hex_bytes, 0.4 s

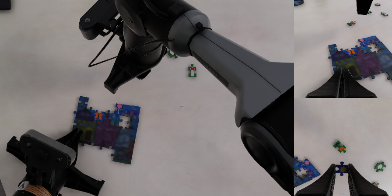R 33 785 311, 0 100 0, 63 0 77, 18. L -75 820 195, 37 50 78, 90 1 -44, 1. Camera 831, 5 95 31, 100 -6 0

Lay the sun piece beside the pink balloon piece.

81B5E78047EE7F8615DE0800800800800800800FD2
